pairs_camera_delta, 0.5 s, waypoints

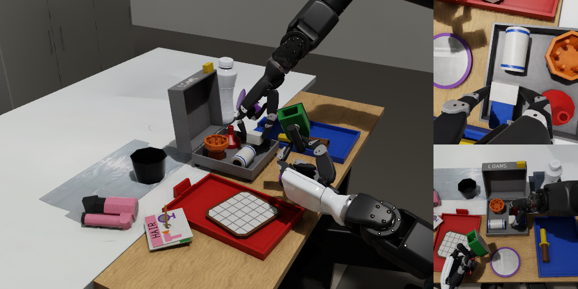R 89 -19 1110, 2 100 8, -93 -2 38, 34, tips 21 65 204, 17 121 203, 3 68 134, -20 76 137, -43 84 138. L 155 -7 903, -13 -93 35, -91 25 33, 15, tips 7 92 183, 9 131 180, 20 97 133, 42 104 129, 65 111 125. Camera 578, 1 -88 -48

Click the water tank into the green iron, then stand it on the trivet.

R: position x=+0 y=-6 z=-1 rotation rx=-0.2 ry=+0.4 rz=-0.1 grip=-10 thumb thumb_x=+0 thumb_y=+0 thumb_z=+0 index index_x=+0 index_y=+0 index_z=+0 | L: position x=+0 y=+0 z=+0 rotation rx=+0.0 ry=+0.1 rz=+0.4 grip=-10 thumb thumb_x=+0 thumb_y=+0 thumb_z=+0 index index_x=+0 index_y=+0 index_z=+0
